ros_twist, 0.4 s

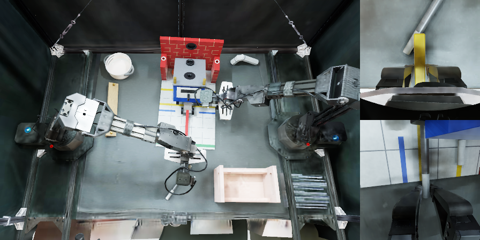R 135 -161 28, 21 21 -95, 98 -8 20, 11. L -96 -16 21, -6 -1 -100, 7 100 -2, 16. Camera -256 16 965, 33 -1 -95, -1 -100 1

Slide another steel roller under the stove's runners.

right_twist: {linear: {x: 0.009, y: 0.090, z: -0.009}, angular: {x: 0.07, y: -0.02, z: -0.03}}
right_gripper: {position: 0.000}
left_twist: {linear: {x: 0.000, y: 0.000, z: 0.000}, angular: {x: 0.00, y: 0.00, z: 0.00}}
left_gripper: {position: 0.000}
